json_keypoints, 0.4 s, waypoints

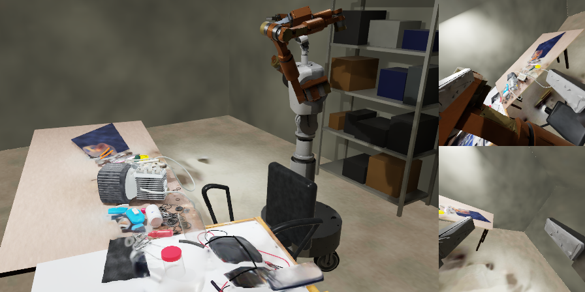R 190 -529 689, 100 3 3, 2 -89 46, 84. L 304 450 692, 96 1 -28, -17 -78 -60, 84. Base. Head 0 25. Camera 632 2288 798, -3 -94 -34, -100 3 0
{"right": {"points": [70.0, -532.4, 685.3, 189.1, -482.4, 665.0, 190.7, -574.8, 712.4]}, "left": {"points": [189.0, 448.8, 725.6, 295.5, 409.7, 660.6, 312.8, 490.8, 723.3]}, "base": [0.0, 0.0, 0.000], "head": [0.000, 0.430]}

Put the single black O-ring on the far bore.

{"right": {"points": [69.9, -532.3, 685.4, 189.0, -482.4, 665.0, 190.6, -574.7, 712.5]}, "left": {"points": [189.0, 448.8, 725.6, 295.5, 409.7, 660.7, 312.8, 490.7, 723.3]}, "base": [17.9, -7.3, -0.014]}
